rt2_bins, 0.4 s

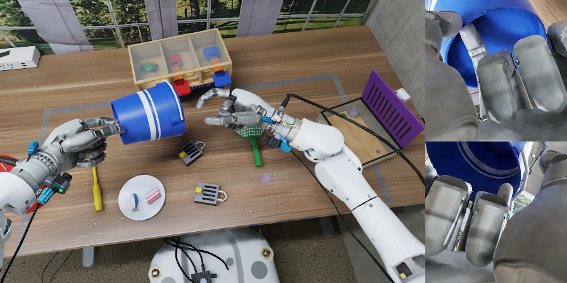R 500 -29 253, -28 96 -1, -94 -27 21, 37, tips -58 -139 234, -56 -186 236, -23 -143 136, -2 -144 133, 17 -150 125. L 483 148 273, 8 -97 -25, 63 24 -74, 0, tips -70 158 213, -71 166 214, -45 148 126, -24 151 123, -4 157 116. Camera 158 3 772, 46 -6 -89, -15 -99 -1

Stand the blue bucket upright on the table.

0 126 137 128 128 128 128 157 128 128 128 128 128 128 128 128 128 128 128 128 128 128 128 127 129 129 114 131 135 255 128 128 128 128 128 128 128 128 128 128 128 128 128 128 128
